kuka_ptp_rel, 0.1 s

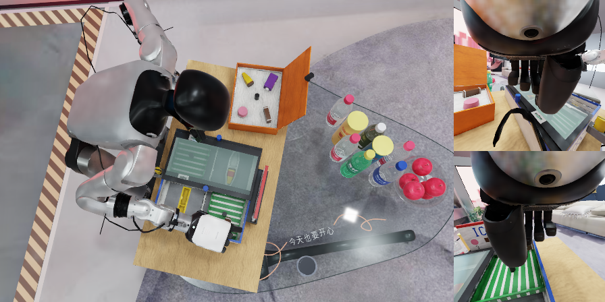R joints 1 -24 -24 -43 -52 10 12, 221 -218 274, 22 26 -94, 97 -16 18, 14, tips 6 99 210, -9 157 198, -14 78 131, -32 79 122, -52 87 115. L joints 13 52 -27 -34 72 5 42, 88 38 287, -10 -60 -79, -69 61 -38, 3, tips -60 -116 196, -69 -153 184, -50 -79 119, -66 -79 108, -83 -83 96. Camera 234 -315 1457, -4 27 -96, 99 16 0

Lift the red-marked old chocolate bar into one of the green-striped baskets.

R: PTP_REL {A1 -1.08, A2 -1.97, A3 -0.31, A4 1.71, A5 2.12, A6 -0.49, A7 1.49}
R: GRIP(0.0)
L: GRIP(0.0)
